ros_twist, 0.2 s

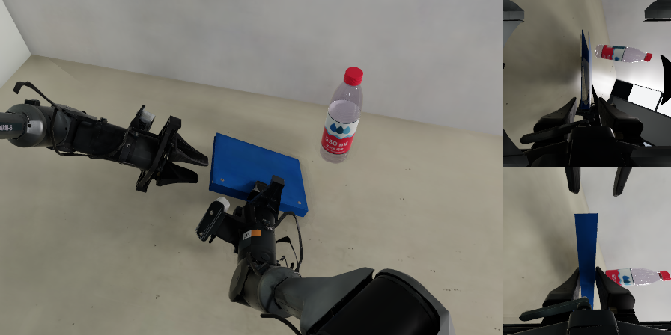R 408 40 72, 90 22 -38, 44 -31 85, 25. L 399 150 125, 24 -84 -50, 31 -42 85, 37. Camera 18 -54 691, 58 16 -80, 26 -97 0

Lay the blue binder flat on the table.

right_twist: {linear: {x: 0.004, y: -0.002, z: 0.072}, angular: {x: -0.01, y: -0.17, z: 0.03}}
right_gripper: {position: 0.011}
left_twist: {linear: {x: -0.015, y: 0.016, z: 0.062}, angular: {x: -0.11, y: 0.09, z: 0.08}}
left_gripper: {position: 0.056}
